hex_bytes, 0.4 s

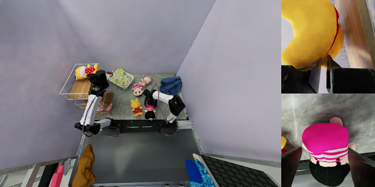R 121 902 370, 7 100 6, 99 -6 -16, 86. L -403 498 457, -72 17 68, -5 96 -28, 12. Camera 971, 1 86 52, 100 -1 0

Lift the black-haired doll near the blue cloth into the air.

7F68138D4805809802001800800800800800800FFF
